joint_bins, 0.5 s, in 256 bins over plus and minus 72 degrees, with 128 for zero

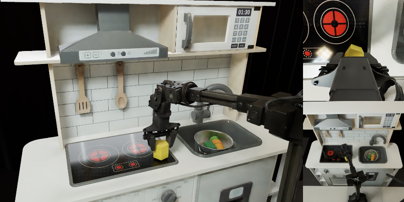R joints 14 2 7 -4 75 20, 312 68 111, 12 -2 -99, -9 -100 1, 38. Camera -192 341 462, 83 -40 -37, -43 -90 2

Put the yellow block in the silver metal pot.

128 128 119 130 138 126 0
